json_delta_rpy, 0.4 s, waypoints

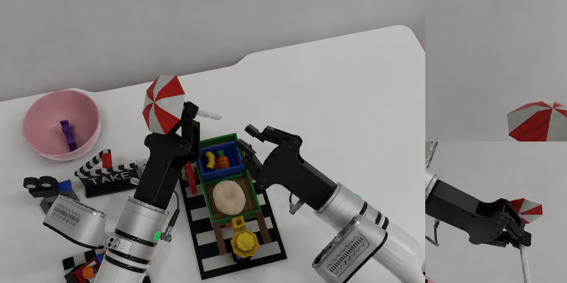R 384 -56 246, 77 62 16, 37 -64 67, 20. L 424 24 295, 78 -56 27, -61 -58 54, 8. Camera 111 68 804, 45 -11 -89, -25 -97 0

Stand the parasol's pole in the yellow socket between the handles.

{"right": {"position": {"x": -8.6, "y": -9.5, "z": -6.8}, "rotation": {"roll": -0.2, "pitch": 0.1, "yaw": 0.2}}, "left": {"grip": 0.00}}
